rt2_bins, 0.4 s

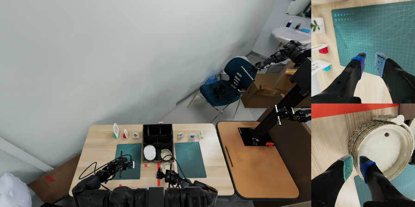R 209 -75 70, 33 13 -94, 94 -14 31, 8. L 284 221 146, 46 -26 -85, -88 2 -48, 13. Camera -96 -10 1241, 65 1 -76, -1 -100 -2

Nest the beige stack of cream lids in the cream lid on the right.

0 150 136 176 128 131 130 255 112 158 124 126 126 126 216
